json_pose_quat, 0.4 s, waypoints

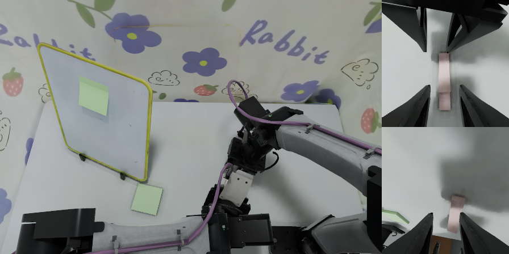R 191 -120 46, -23 34 -91, -36 -90 -25, 33. L 121 -102 65, 56 -23 -79, -40 -92 -1, 36. Camera 48 -5 710, 38 1 -93, 2 -100 -1
{"right": {"position": [0.191, -0.120, 0.046], "rotation": [0.153, -0.964, 0.162, 0.146], "gripper": 0.033}, "left": {"position": [0.121, -0.102, 0.065], "rotation": [0.059, 0.927, -0.194, 0.315], "gripper": 0.036}}

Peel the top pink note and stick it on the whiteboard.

{"right": {"position": [0.180, -0.129, 0.047], "rotation": [0.132, -0.961, 0.180, 0.162], "gripper": 0.032}, "left": {"rotation": [0.059, 0.927, -0.194, 0.316], "gripper": 0.035}}
